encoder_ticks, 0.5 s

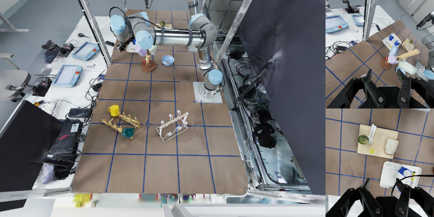R joints 60 -68 66 -88 -90 140, 633 -583 305, -1 1 -100, -17 99 1, 83. L joints -73 -114 -54 -108 53 63, 694 282 417, 8 -59 -80, -70 -61 38, 80. Camera 447 1137 1015, -2 -49 -87, -100 -1 3
2732,1279,2794,1050,1026,3642,83,1220,748,1433,816,2657,2769,80

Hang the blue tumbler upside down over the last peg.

done
